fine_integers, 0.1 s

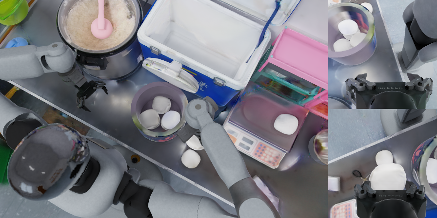R 299 -283 240, -7 -13 -99, 35 92 -15, 80. L 235 158 237, -11 -41 -90, -97 24 0, 101. Camera 76 -245 1397, 23 12 -97, 48 -88 0
29895,-28254,23999,-5623,-30394,2191,7957,23488,15785,23673,17024,-21826,3802,10092

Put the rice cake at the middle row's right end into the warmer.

35745,-22478,23315,-4151,-32296,2586,7333,23482,15778,23673,17025,-21817,3794,10180
